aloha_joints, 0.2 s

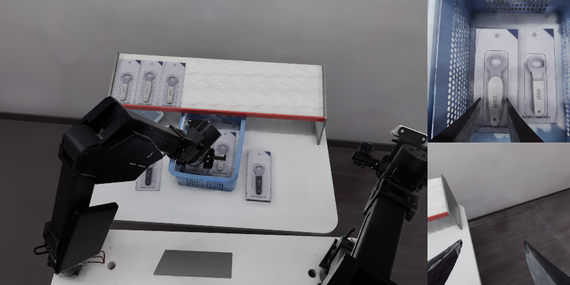R joints -32 46 23 -8 -8 -4, 258 -443 205, 78 -35 -52, -41 -91 -1, 88. L joints -45 119 64 -12 -20 -37, 336 35 31, 47 -4 -88, -8 -100 0, 35. Camera -215 -36 943, 55 2 -83, 5 -100 1
[-0.781, 2.068, 1.119, -0.204, -0.346, -0.638, 0.39, -0.561, 0.796, 0.405, -0.137, -0.138, -0.062, 1.00]

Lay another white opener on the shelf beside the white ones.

[-0.781, 2.068, 1.118, -0.202, -0.345, -0.636, 0.36, -0.561, 0.796, 0.405, -0.137, -0.138, -0.062, 1.00]
